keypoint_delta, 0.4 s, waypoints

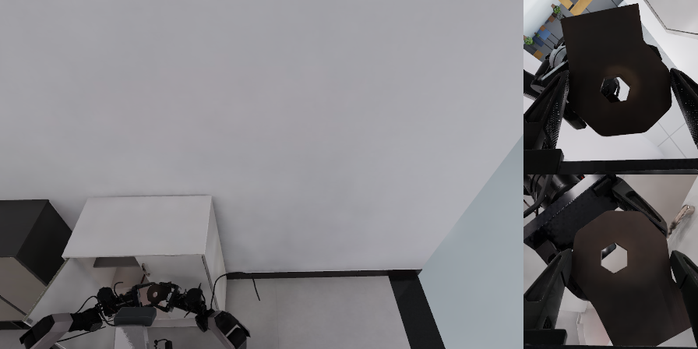R -433 1317 563, -96 -8 27, 28 -25 93, 78. L -449 1324 567, 94 4 33, -22 -67 71, 76. Camera 1701, 0 73 69, 100 0 0

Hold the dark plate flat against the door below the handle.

R500500501512490537488510461 L500500500509529470490475527
